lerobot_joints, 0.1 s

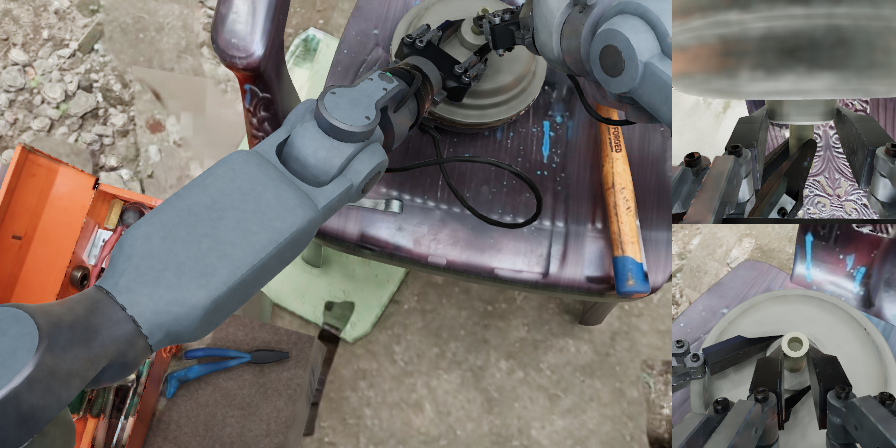R joints 12 61 -68 59 102 -30 7, 734 -104 73, 52 34 -79, 35 -92 -17, 15. L joints 4 -76 56 -53 111 -10 4, 728 -95 51, 67 -54 -51, 63 78 -1, 41. Camera 301 18 859, 24 6 -97, 0 -100 -6
{"right_j1.pos": 12.2, "right_j2.pos": 61.0, "right_j3.pos": -67.6, "right_j4.pos": 58.5, "right_j5.pos": 101.8, "right_j6.pos": -30.3, "right_j7.pos": 7.0, "right_grip.pos": 15, "left_j1.pos": 4.3, "left_j2.pos": -75.8, "left_j3.pos": 55.8, "left_j4.pos": -53.1, "left_j5.pos": 111.3, "left_j6.pos": -9.6, "left_j7.pos": 4.2, "left_grip.pos": 40}

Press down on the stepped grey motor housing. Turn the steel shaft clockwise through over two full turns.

{"right_j1.pos": 12.1, "right_j2.pos": 62.7, "right_j3.pos": -66.6, "right_j4.pos": 63.2, "right_j5.pos": 113.8, "right_j6.pos": -26.5, "right_j7.pos": 26.7, "right_grip.pos": 0, "left_j1.pos": 4.2, "left_j2.pos": -75.8, "left_j3.pos": 55.8, "left_j4.pos": -53.1, "left_j5.pos": 111.3, "left_j6.pos": -9.6, "left_j7.pos": 4.3, "left_grip.pos": 20}
